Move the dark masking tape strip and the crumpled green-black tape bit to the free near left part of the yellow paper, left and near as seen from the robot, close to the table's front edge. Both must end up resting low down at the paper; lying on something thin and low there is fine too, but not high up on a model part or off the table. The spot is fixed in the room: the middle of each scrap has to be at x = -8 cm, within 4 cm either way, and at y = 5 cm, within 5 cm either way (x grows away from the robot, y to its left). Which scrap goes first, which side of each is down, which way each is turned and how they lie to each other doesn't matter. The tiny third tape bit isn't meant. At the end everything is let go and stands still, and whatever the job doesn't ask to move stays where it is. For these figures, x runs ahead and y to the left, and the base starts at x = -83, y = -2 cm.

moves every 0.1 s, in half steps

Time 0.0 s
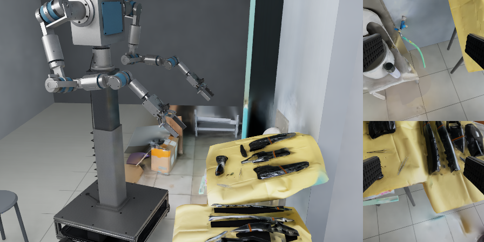C520 R503638601570567475465501406092e366591646 L555654793569568476465503406092e422594847 E500554

B504503500
R494504496 L505498507 B508506500
R494504496 L505498507 B512508500
R497504497 L504500505 B515510500
R497504497 L504498505 B516510500
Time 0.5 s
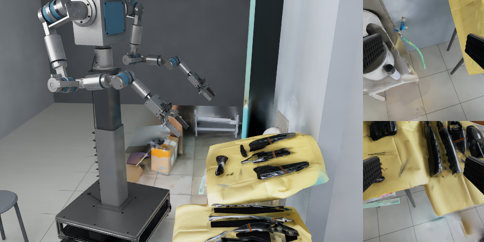C520 R506638601570566475466501406092e368591646 L558654793569568476465503407092e424594847 E500554

R497502499 L504498505 B516510500
L501500502 B516510500
B516511500
B516511500
B516511500
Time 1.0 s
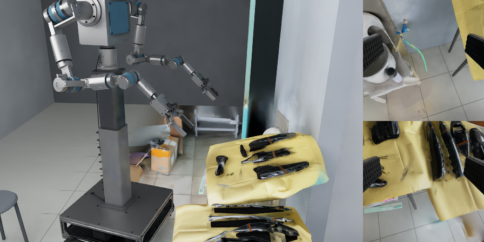C520 R512638603570567475466501406092e375591648 L565654794569568476465503407092e431594849 E500554

B516510500
B516510500
B516510500
B516510500
B516511500
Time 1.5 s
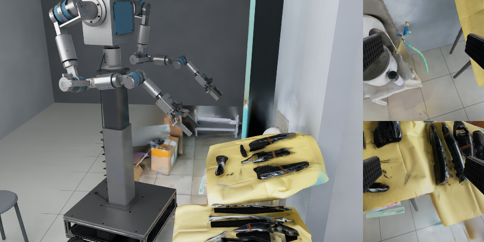C520 R518638604570567475466501406092e381591649 L571654796569568476465503407092e437594850 E500554

B516511500
B516511500
B516510500
B516510500
B516510500
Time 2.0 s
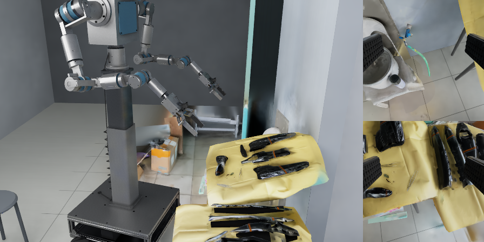C520 R524638605570567475466501406092e387591650 L576654797569568476465503407092e443594851 E500554

B515511500
B515511500
B516511500
B516510500
B516510500
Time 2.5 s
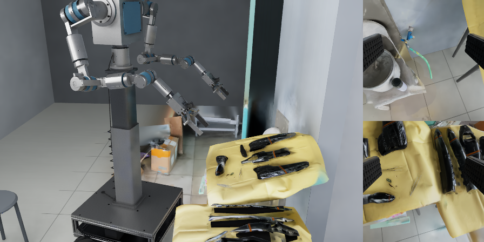C520 R530638606570567475466501406092e393591652 L582654798569568476465503407092e448594852 E500554

B516510500
B516510500
B516511500
B516511500
B516511500
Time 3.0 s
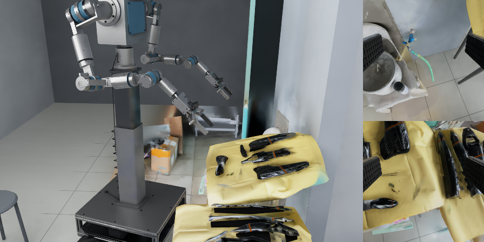C520 R536638607570567475466501406092e399591653 L588654799569568476465503407092e455594854 E500554

B516510500
B516510500
B516510500
B516510500
B516511500
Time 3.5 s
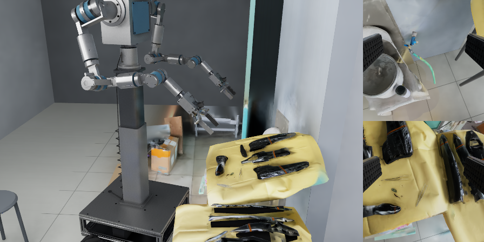C520 R542638609570567475466501406092e405591654 L594654801569568476465503407092e461594855 E500554

B515511500
B515511500
B515510500
B516510500
B516510500
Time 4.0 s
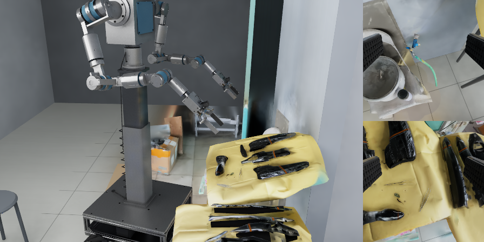C520 R548638610570567475466501406092e411591655 L601654802569568476465503407092e467594856 E500554

B516510500
B516511500
B516511500
B516511500
B516510500
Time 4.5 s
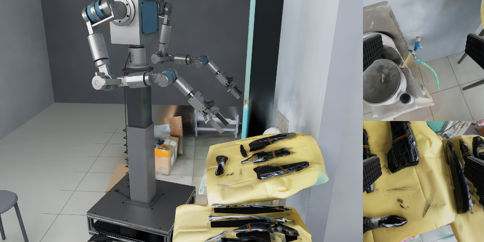C520 R554638611570567475466501406092e417591657 L607654803569568476465503407092e473594858 E500554

B516510500
B516510500
B516510500
B516511500
B516511500
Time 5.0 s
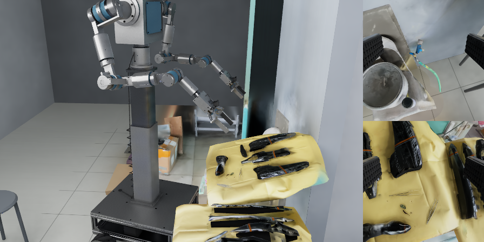C520 R560638613570567475466501406092e423591658 L613654805569568476465503407092e479594859 E500554

B516511500
B516510500
B516510500
B516510500
B515510500
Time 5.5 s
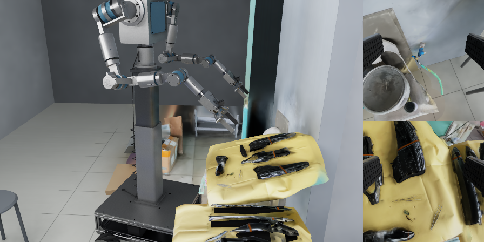C520 R566638614570567475466501406092e429591659 L619654806569568476465503407092e485594860 E500554

B515511500
B515511500
B516511500
B516510500
B516510500
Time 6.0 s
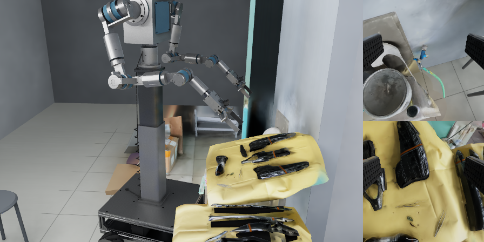C520 R572638615570567475466501406092e435591661 L625654807569568476465503407092e491594861 E500554

B516510500
B516511500
B516511500
B516511500
B516510500
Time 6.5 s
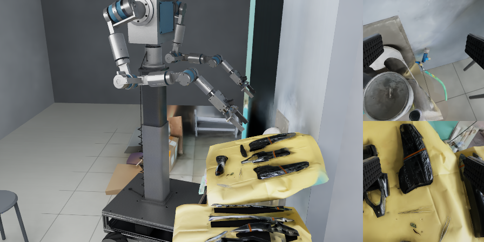C520 R578638617570567475466501406092e441591662 L631654809569568476465503407092e497594863 E500554

B512507500
B508505500
hold
hold
hold
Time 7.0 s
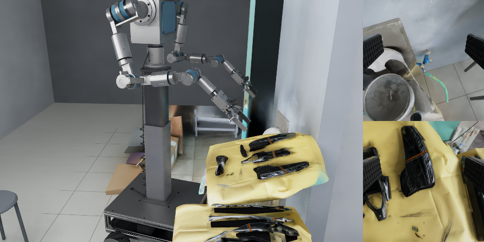C520 R581638617570567475466501406092e443591662 L633654809569568476465503407092e500594863 E500554

hold
R489514504498492505500
R477528508495484510500
R466544511493478515490
R457556516490470519490
R449564519489466521484
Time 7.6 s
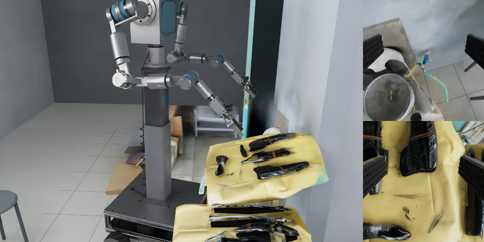C520 R575647620566573483483492402083e440591656 L633654809569568476465503407092e500594863 E500554

R447570519488464524490
R447572518488464524486
R449572519488464524491
R453574517488464526486
R455576517488464526491
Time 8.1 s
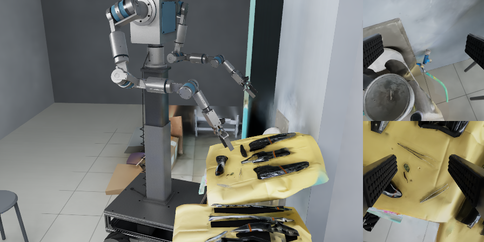C520 R559670626549587495526480406059e439588648 L633654809569568476465503407092e500594863 E500554

R463578516488462524489
R470580516488462524494
R483572511489468521500
R496566508492472518500
R506550504494478513500
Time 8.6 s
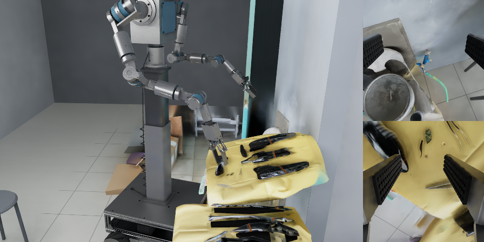C520 R553690628531595498558479421051e450586646 L633654809569568476465503407092e500594863 E500554

R509534501495486508500
R511524500496492506500
R507518502
R504506500
hold
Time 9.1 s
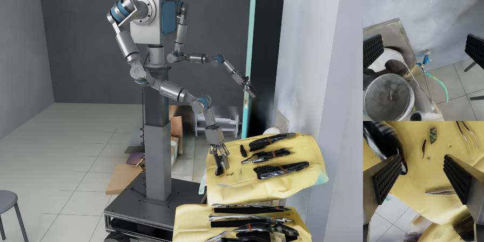C520 R554695629528596498563480425051e457585648 L633654809569568476465503407092e500594863 E500554

hold
hold
R504508500502502499467
R509514501502504499467
R511524502502508499479
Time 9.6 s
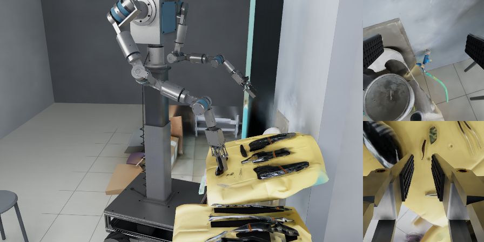C520 R555698629528596498561480424019e459584648 L633654809569568476465503407092e500594863 E500554

R513534501504510499500
R511530502
R511520500
R509512501
R504508500
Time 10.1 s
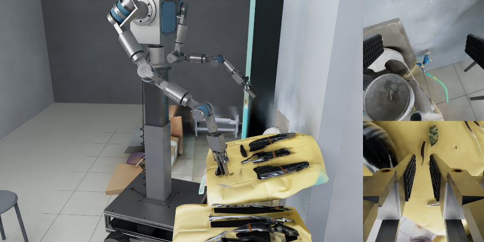C520 R557704628528596498559481421017e464583651 L633654809569568476465503407092e500594863 E500554

hold
hold
hold
hold
R503500501
R505502502
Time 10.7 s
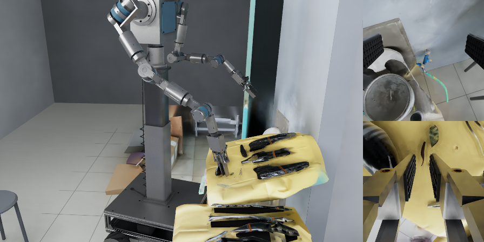C520 R557705629528596498558481421017e465582651 L633654809569568476465503407092e500594863 E500554

R505504502
R504504500
R503504501
R503504501
R502506499
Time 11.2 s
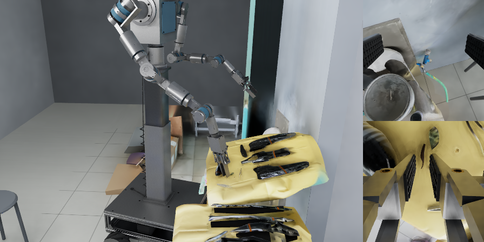C520 R558706629528596498558481421017e467582652 L633654809569568476465503407092e500594863 E500554

R502506499
R503504501
R503504501
R502504499
R502504499
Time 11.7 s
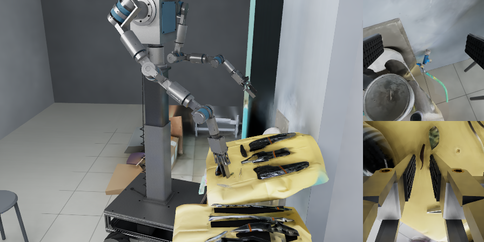C520 R558707629528596498559481421017e469581652 L633654809569568476464503407092e500594863 E500554

R500500500
R500500500
hold
hold
R500500500500500500482
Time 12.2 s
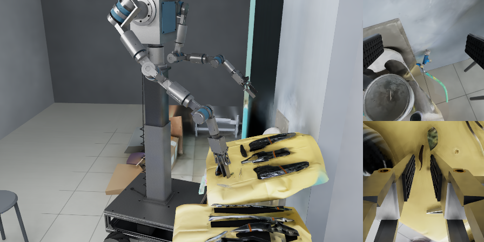C520 R559707629529596498558481421019e469581652 L634654809569568476464503407092e500594863 E500554

R500500500500500500482
R502498499500498500491
hold
hold
hold
R498490501
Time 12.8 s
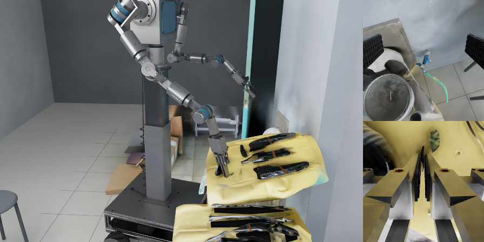C520 R559706629529596499559482421004e468581652 L634654809569568476464503407092e500594863 E500554

R494480500
R487466500
R484454502
R483456500
R484462497
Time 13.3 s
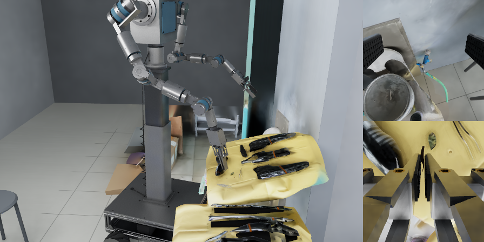C520 R556696630529596499559481422004e459584649 L634654809569568476464503407092e500594863 E500554

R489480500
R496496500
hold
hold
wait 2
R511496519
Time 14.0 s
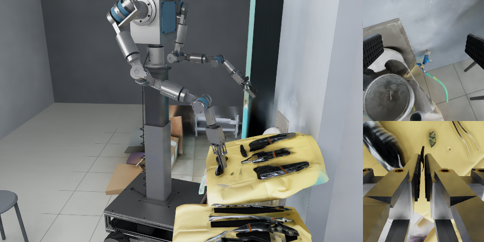C520 R555695630528596499559482421004e457585649 L634654809569568476464503407092e500594863 E500554

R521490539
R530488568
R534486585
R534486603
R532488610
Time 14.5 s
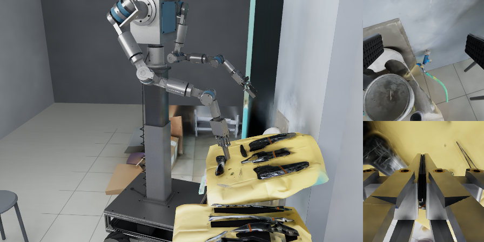C520 R563691651528596499558482421000e461586657 L634654809569568476464503407092e500594863 E500554

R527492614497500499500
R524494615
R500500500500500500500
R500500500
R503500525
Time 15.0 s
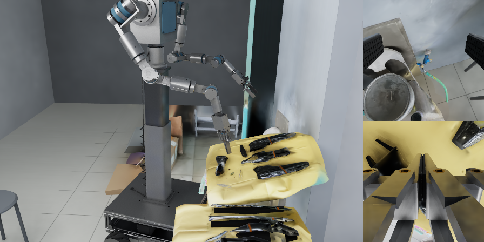C520 R566691665529596498557481420000e464587664 L633654809569568476465503407092e500594863 E500554

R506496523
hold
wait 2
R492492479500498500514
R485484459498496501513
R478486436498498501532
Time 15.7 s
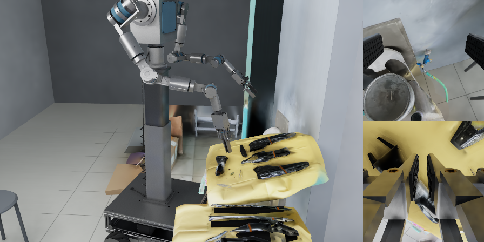C520 R565688661529596498559480422015e463587662 L633654809569568476465503406092e500594863 E500554

R477490421500496500523
R480502422498496501531
R484512429498498501520
R495522451500498500512
R503530469
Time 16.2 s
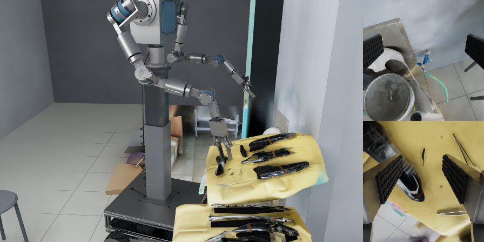C520 R560692644528596497562480424048e460586654 L633654809569568476465503406092e500594863 E500554

R506528487
R507524497
R506514500
R503502501
hold
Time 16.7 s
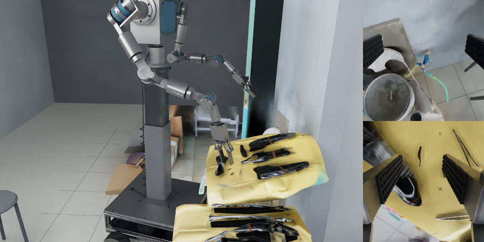C520 R562696642528596498562480424048e463585655 L633654809569568476465503407092e500594863 E500554

hold
hold
hold
R501506504500500500470
R501512508500502500470
R503522507502504499480
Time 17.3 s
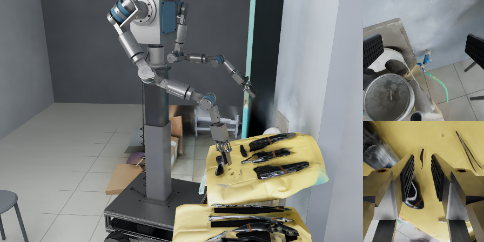C520 R562698643528596498561480423019e464585656 L633654809569568476465503407092e500594863 E500554

R508532505
R510528503
R507520502
R507512502
R504506500
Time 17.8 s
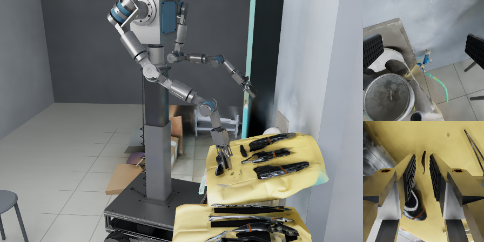C520 R563704644528596498560481422017e468583658 L633654809569568476465503407092e500594863 E500554

hold
hold
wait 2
R501502502
R503504501
R503506501
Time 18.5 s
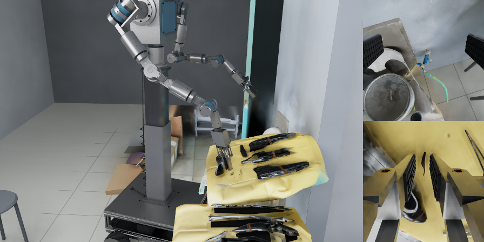C520 R564705644528596498560481423017e469583658 L633654809569568476465503407092e500594863 E500554

R503506501
R503504501
R502504499
R502506499
R502506499
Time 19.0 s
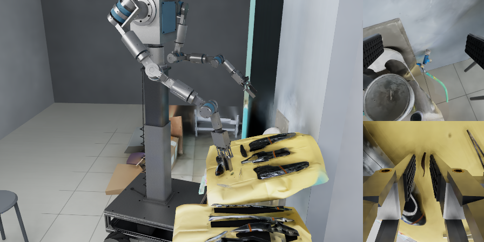C520 R564706643528596498561481423018e471582659 L634654809569568476464503407092e500594863 E500554

R500500500
R500500500
hold
hold
R500500500500500500482
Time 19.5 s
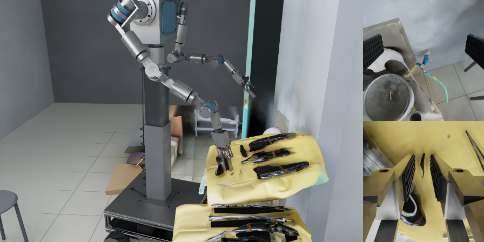C520 R564706644529596498560480422019e471582659 L634654809569568476464503407092e500594863 E500554

R500500500500500500482
R502500499500500500492
R500500500
hold
hold
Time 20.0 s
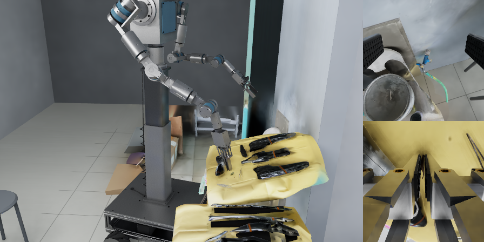C520 R564705644529596498560481423004e470582659 L634654809569568476464503407092e500594863 E500554

R498490501
R496480501
R490464502
R483452500
R483456500
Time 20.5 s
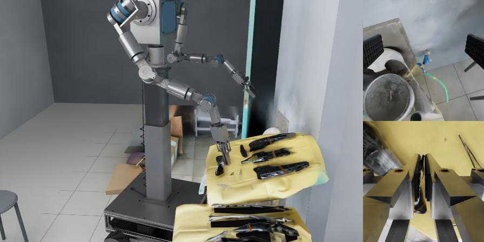C520 R562697645529596498560481423004e463585656 L634654809569568476464503407092e500594863 E500554

R485462499
R491480499
R497494499
hold
hold
